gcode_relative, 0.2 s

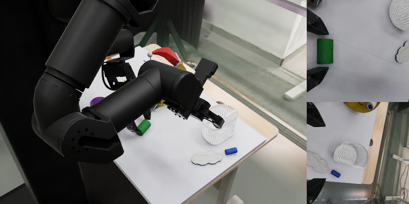R 243 -263 175, 56 15 -82, 27 -96 0, 107. L 147 -53 26, 14 -36 -92, -94 -35 -1, 75. Camera -320 -720 898, 45 58 -68, 79 -61 0

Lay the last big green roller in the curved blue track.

T1 G91 G1 X0.0 Y0.0 Z0.0 A0.0 B0.0 C0.0 S107.5
T2 G91 G1 X0.4 Y-0.4 Z-2.7 A0.0 B0.0 C0.0 S74.5
